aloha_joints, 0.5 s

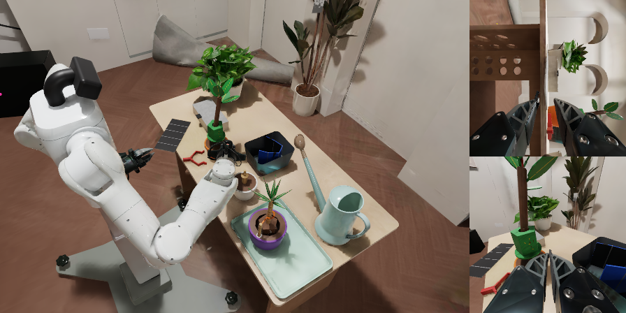R joints -62 -40 40 -98 52 7 20, 476 -27 166, 49 83 -27, 84 -53 -9, 0. L joints 135 -69 -64 -87 -127 -31 -63, 201 234 5, 97 24 -1, 1 -1 100, 25. Camera 83 -829 1082, 31 59 -74, 89 -46 0
[2.357, -1.212, -1.122, -1.527, -2.211, -0.534, -1.104, 0.30, -1.080, -0.691, 0.691, -1.715, 0.905, 0.130, 0.352, 0.00]

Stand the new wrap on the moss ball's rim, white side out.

[2.353, -1.217, -1.129, -1.521, -2.221, -0.525, -1.108, 0.30, -1.166, -0.744, 0.818, -1.714, 0.829, 0.186, 0.400, 0.00]
